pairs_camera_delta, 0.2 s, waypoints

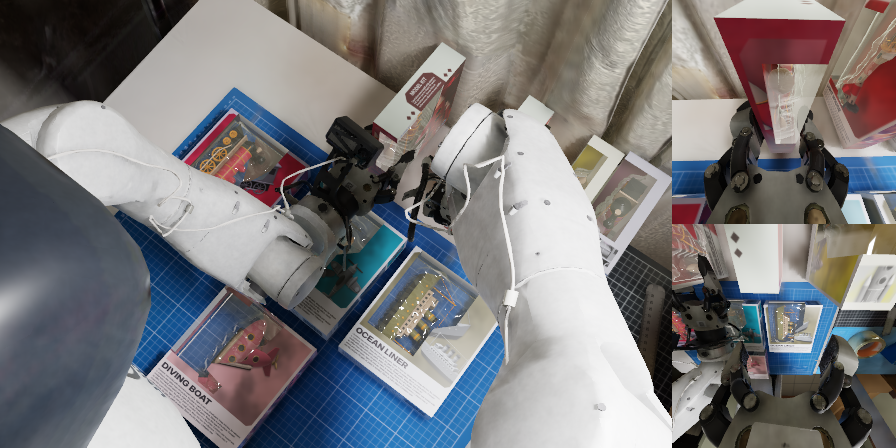R 159 14 951, 5 26 96, 80 56 -20, 105. L 80 -109 1105, 63 -66 41, 77 60 -21, 41. Camera 1092, 0 -33 -94

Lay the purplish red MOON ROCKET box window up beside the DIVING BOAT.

R: position x=+0 y=+0 z=+0 rotation rx=+0.1 ry=+0.0 rz=+0.0 grip=+1 | L: position x=-2 y=+0 z=-7 grip=-7
